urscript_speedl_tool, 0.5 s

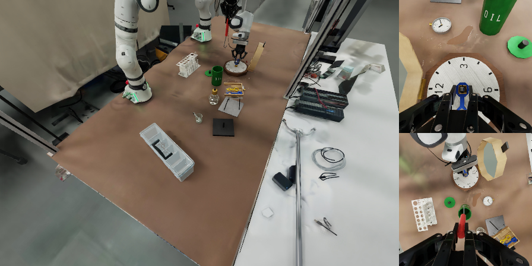R 173 422 1150, 0 100 0, 75 0 -66, 16. L 313 787 1296, -16 89 -42, -93 1 37, 30. Camera 857, -1 82 57, 100 2 0

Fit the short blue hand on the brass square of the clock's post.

speedl(in_tool([0.000, 0.000, 0.000, 0.00, 0.00, 0.00]), a=5) # right
rq_move(255) # right
speedl(in_tool([-0.005, 0.000, 0.011, -0.02, -0.01, 0.01]), a=5) # left
rq_move(255) # left
